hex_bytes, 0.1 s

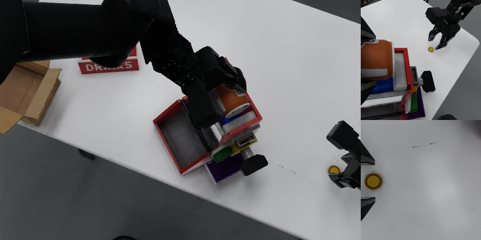R 384 1022 147, -16 98 14, 63 0 77, 48. L 93 808 264, 58 80 -14, -78 49 -39, 58. Camera 1075, 0 97 25, 100 0 0

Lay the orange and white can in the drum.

8008008008008008008E48008008008008008008ED
